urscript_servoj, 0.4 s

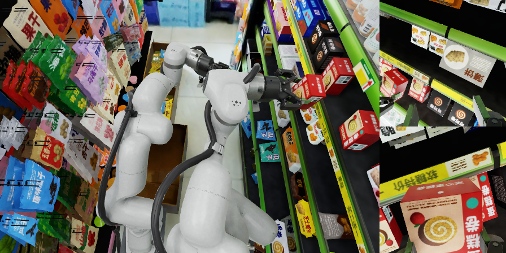R joints -38 -53 31 -132 -54 108 -88, 332 -384 43, 6 -99 -15, 98 4 18, 73. L joints -8 40 -5 -66 -82 75 -99, 591 -187 -154, -48 -88 0, 79 -43 -44, 72. Camera -170 -12 615, 52 1 -85, 4 -100 1
servoj([-0.6636, -0.9302, 0.5400, -2.2985, -0.9434, 1.8765, -1.5336]) # right
rq_move(43) # right
servoj([-0.1449, 0.6982, -0.0845, -1.1446, -1.4366, 1.3118, -1.7252]) # left
rq_move(45) # left

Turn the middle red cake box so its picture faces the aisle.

servoj([-0.6757, -0.9654, 0.5297, -2.3285, -1.0257, 1.8627, -1.6112]) # right
rq_move(161) # right
rq_move(46) # left
